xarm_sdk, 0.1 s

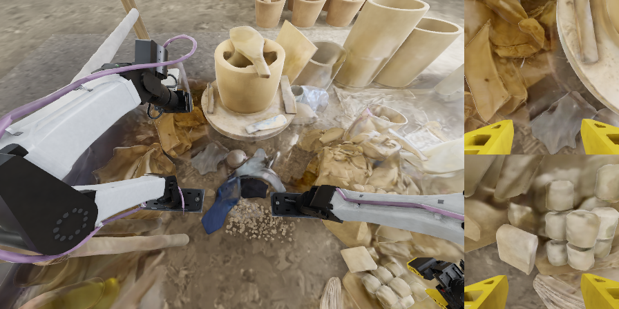R -186 -527 182, 7 1 -100, -89 -44 -6, 54. L 293 212 350, 57 3 -82, 6 -100 1, 50. Camera -97 -8 737, 46 5 -89, 5 -100 -3
right.set_servo_cartesian([-186.4, -526.7, 182.3, -176.4, -1.4, -63.7])
right.set_gripper_position(483)
left.set_servo_cartesian([293.0, 212.3, 350.4, 179.4, -34.5, 3.8])
left.set_gripper_position(449)

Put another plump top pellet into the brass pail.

right.set_servo_cartesian([-221.8, -544.4, 163.3, -179.3, -2.2, -63.2])
right.set_gripper_position(490)
left.set_servo_cartesian([293.0, 212.2, 350.6, 179.3, -34.5, 3.8])
left.set_gripper_position(453)
